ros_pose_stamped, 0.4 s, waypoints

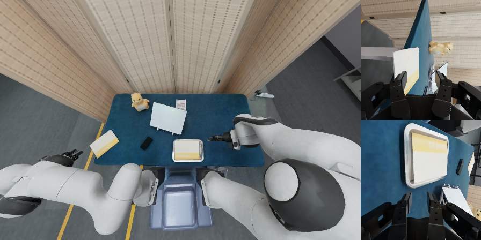R 296 -238 111, -1 75 -67, 0 67 75, 28. L 193 788 81, 71 -65 -25, 19 -17 97, 50. Camera 140 -15 884, 38 2 -93, 2 -100 -1
right_pose: {position: {x: 0.2964, y: -0.2375, z: 0.1106}, orientation: {x: 0.003, y: -0.913, z: -0.409, w: 0.003}}
right_gripper: {position: 0.0279}
left_pose: {position: {x: 0.1933, y: 0.7883, z: 0.0809}, orientation: {x: 0.725, y: 0.318, z: 0.247, w: 0.559}}
left_gripper: {position: 0.0500}

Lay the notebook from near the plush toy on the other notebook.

right_pose: {position: {x: 0.2966, y: -0.2375, z: 0.1105}, orientation: {x: 0.003, y: -0.913, z: -0.409, w: 0.003}}
right_gripper: {position: 0.0278}
left_pose: {position: {x: 0.2111, y: 0.7763, z: 0.0158}, orientation: {x: 0.729, y: 0.311, z: 0.235, w: 0.563}}
left_gripper: {position: 0.0502}
